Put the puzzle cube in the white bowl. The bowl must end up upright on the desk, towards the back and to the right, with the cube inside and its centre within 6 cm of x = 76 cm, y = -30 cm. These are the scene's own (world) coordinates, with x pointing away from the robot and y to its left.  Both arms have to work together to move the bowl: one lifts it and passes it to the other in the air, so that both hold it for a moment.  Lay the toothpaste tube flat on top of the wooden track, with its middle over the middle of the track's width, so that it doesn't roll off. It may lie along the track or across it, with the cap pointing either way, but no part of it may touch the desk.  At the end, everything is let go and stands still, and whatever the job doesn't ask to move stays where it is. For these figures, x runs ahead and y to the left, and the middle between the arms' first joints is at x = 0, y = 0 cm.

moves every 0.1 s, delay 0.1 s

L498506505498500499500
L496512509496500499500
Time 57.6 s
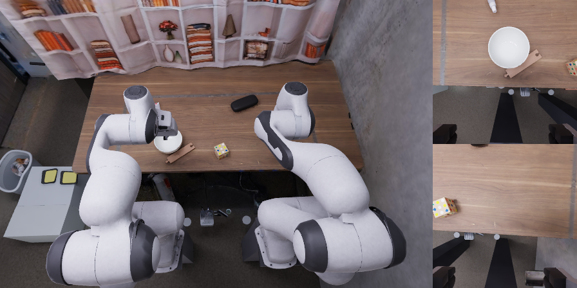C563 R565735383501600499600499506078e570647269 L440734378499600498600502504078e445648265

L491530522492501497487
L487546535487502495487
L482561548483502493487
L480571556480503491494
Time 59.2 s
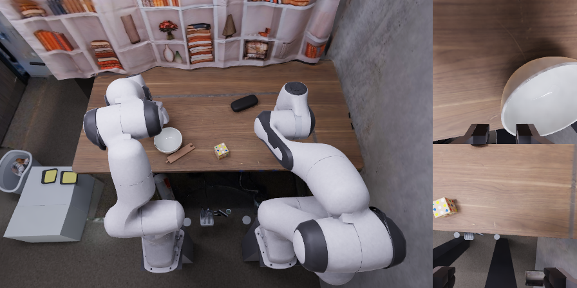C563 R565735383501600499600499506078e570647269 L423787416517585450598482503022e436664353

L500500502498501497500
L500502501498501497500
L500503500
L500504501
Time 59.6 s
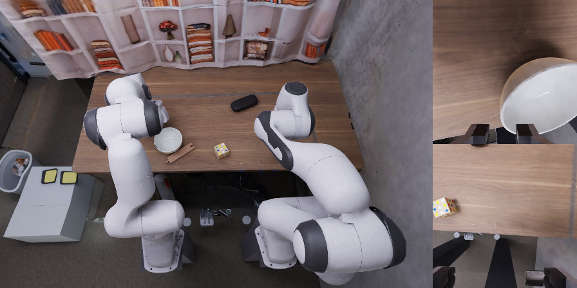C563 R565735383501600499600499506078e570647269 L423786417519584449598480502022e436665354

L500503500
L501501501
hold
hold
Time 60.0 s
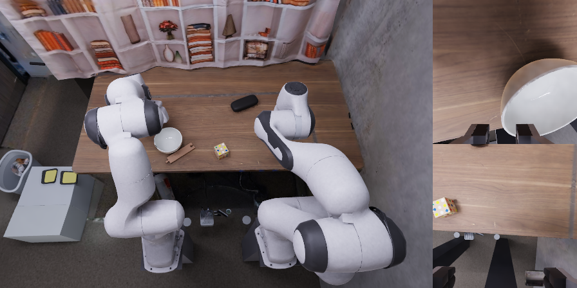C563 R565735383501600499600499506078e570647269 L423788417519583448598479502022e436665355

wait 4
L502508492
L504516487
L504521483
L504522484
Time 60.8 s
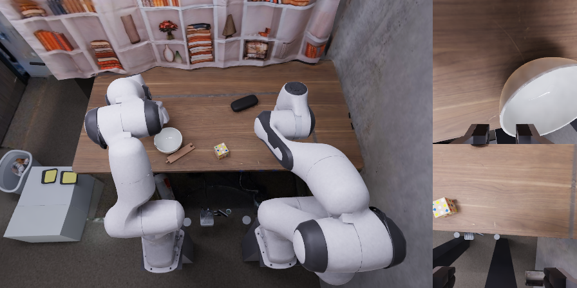C563 R565735383501600499600499506078e570647269 L424789415520582447598478503022e436666355

L503521487
L503518489503500501500
L502516491503500501500
L502514492503500501500
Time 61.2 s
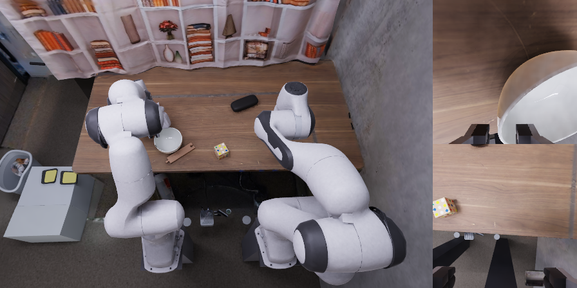C563 R565735383501600499600499506078e570647269 L425794412520582446598478503022e436667356

L502513493503500501500
L502513493503500501500
L502513493503500501500
L501512494503500501500
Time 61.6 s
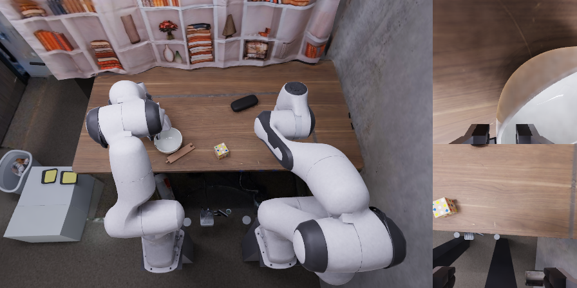C563 R565735383501600499600499506078e570647269 L426796410520582446598478503022e436667356

L501510496503500501500
L500508498503500501500
L500506498503500501500
L500505499503500501500
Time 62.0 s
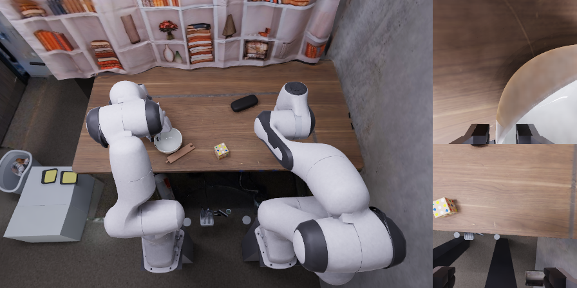C563 R565735383501600499600499506078e570647269 L426797409520582446598479503022e436667357

L500505499503500501491
L500505499503500501491
L500504498503500501490
L501503498502500500491
L501500498501500500493
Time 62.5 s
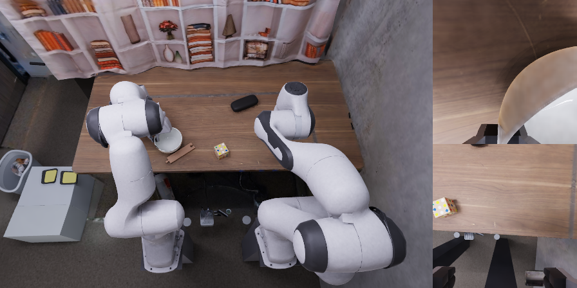C563 R565735383501600499600499506078e570647269 L426799409519583448598479503006e436667357

L501500499501500500495
L501500499501500500495
hold
hold
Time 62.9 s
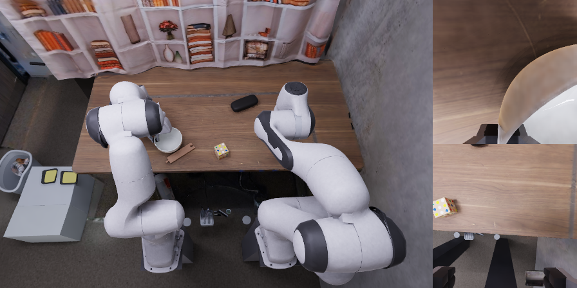C563 R565735383501600499600499506078e570647269 L426799409519584449598479503006e436667356

hold
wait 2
R497502504501500500500 L500493499
R494505509502500501500 L500487499
R484512522506501502492 L500470499
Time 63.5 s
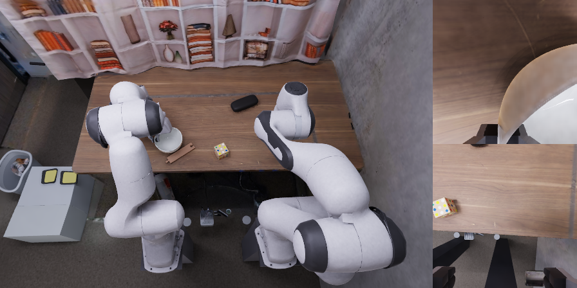C563 R565734383501600500600499506078e570647270 L426799409519584449598479502006e436666355

R475520533508502504492 L499452500
R464529544510502505492 L507442505
R459536549511503506500 L515438508
R456539553512503506488 L534450517
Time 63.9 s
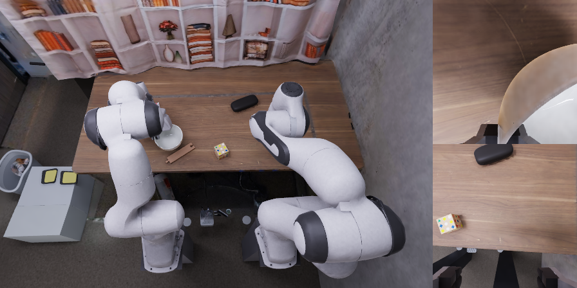C563 R557738394497599512600502506055e570644278 L428789411520585451598478501006e438663352

R456540555512504507500 L550464524497499501494
R456539557512504507488 L563477532496498501494
R456538559511504507500 L568485537496498502494
R456538560511504507488 L567489541496498502494
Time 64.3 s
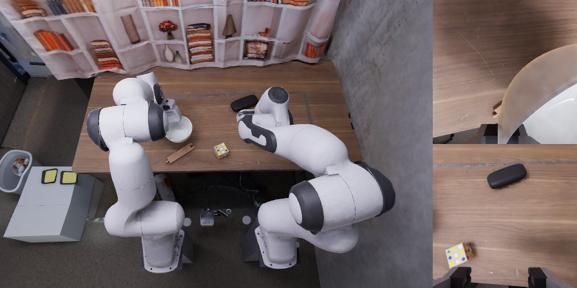C563 R545747408491596527600508505041e567642297 L446781418519585452598478500006e442661350

R456539561512504507500 L565492544496498502494
R456540562512504508488 L564493546495498501494
R455541562512504508500 L563493547495498501494
R458539559512503507490 L562493547495498501494
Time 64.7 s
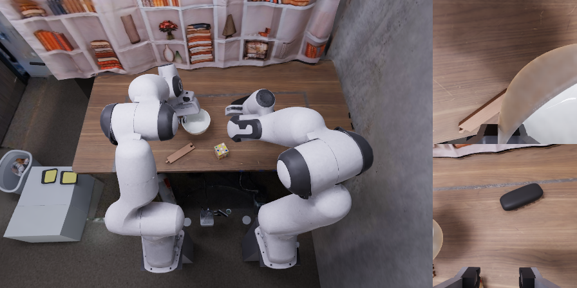C563 R532756424485590540599515503025e563643318 L467780429519585452598478500006e448666356

R460537556511503506500 L561493547496498501494
R469531545509503505500 L548493540496498501494
R476525535506503504500 L535493533496498501494
R486517523504503503500 L517493523496497501494
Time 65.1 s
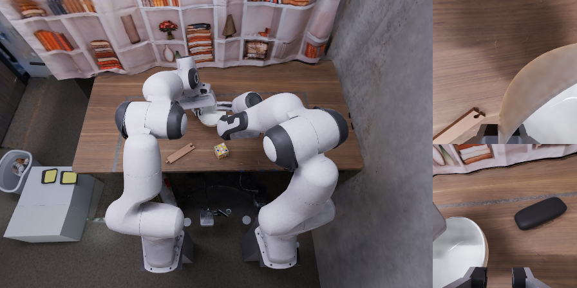C563 R522764436481585549598519504021e558649335 L484780439519585452598478499006e453674362

R492510514502502502500 L504493517496497501494
R496506508 L497492512496497501494
R497504505 L495490509496498501494
R497504504 L495489508496498501494
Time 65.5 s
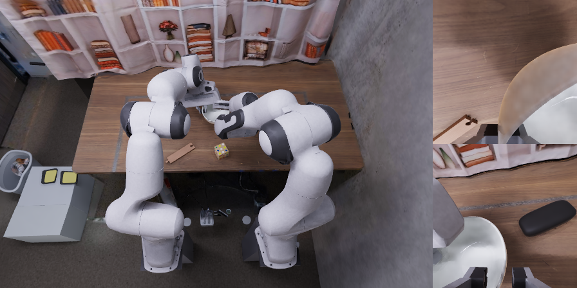C563 R521765439481584550598520504021e556652340 L486781441519585451598478500006e455677364

R497504503 L495489507496498501494
R498505502 L495491507497498501494
R498504501 L497493505
R498503501 L499496503
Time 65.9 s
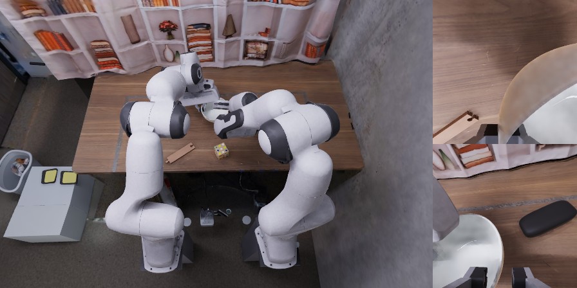C563 R521766439481584551598521503021e556652340 L485779443520584449598479503006e454678365

hold
L502500499
L501501499
hold
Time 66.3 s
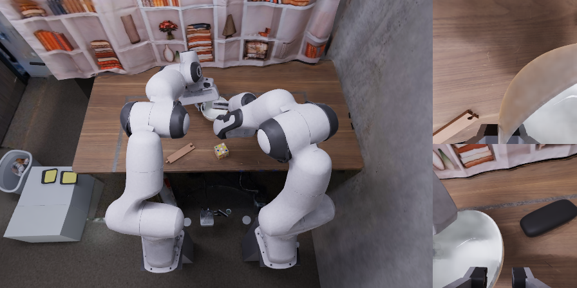C563 R520767440480584551598521503021e556653341 L485778443520583449598479503006e454679366

hold
hold
hold
hold
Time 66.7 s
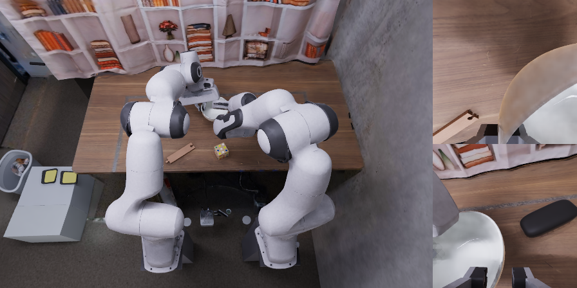C563 R520767440480584551598521503021e556653342 L485779443519584449598479503006e454679366

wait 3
R498508506
R496515511
R495520515499500499500
R495520516
R496520516
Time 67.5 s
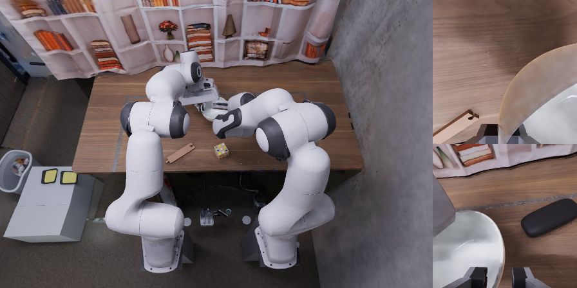C563 R519770442481584550598521503021e555655344 L485779443519584449598479503006e454679366

R496517514
R498515513
R498513511
R499512511
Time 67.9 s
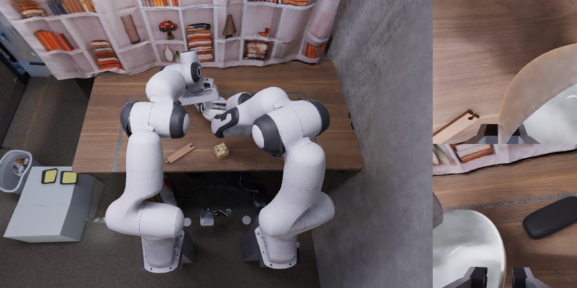C563 R518774444481585550598521503021e553658348 L485779443519584449598479503006e454679366

R499512510
R499512510
R499510509
R500507507
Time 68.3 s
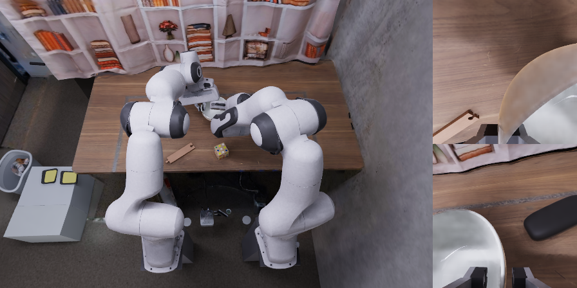C563 R517777446481585550598521502021e552660350 L485779443519584449598479503006e454679366

R500505506
R500503505
R501502504
R501502504501500499491
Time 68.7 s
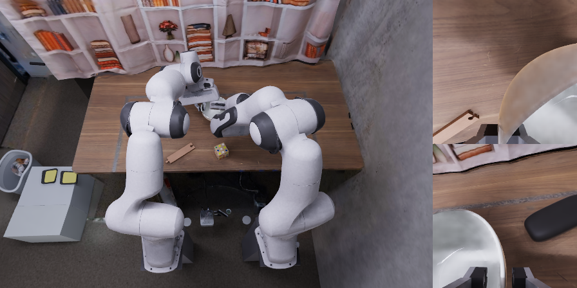C563 R517777446481585550598521502021e552661351 L485779443519584449598479503006e454679366

R501502503501500499491
R500502502501500499488
R499501501500500499492
R500500500500500500494
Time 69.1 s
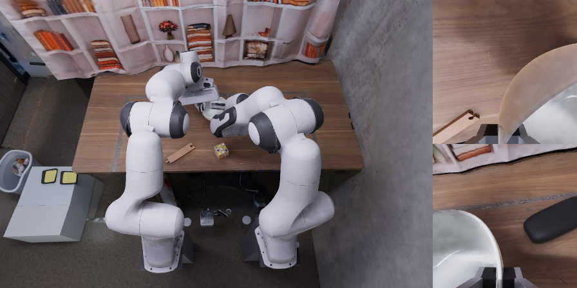C563 R517778447482584550598520502006e551661352 L485778443519584449598479503006e454679366

R500500500500500500495
R500500500500500500495
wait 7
L501500499500500500516
L501500499500500500516
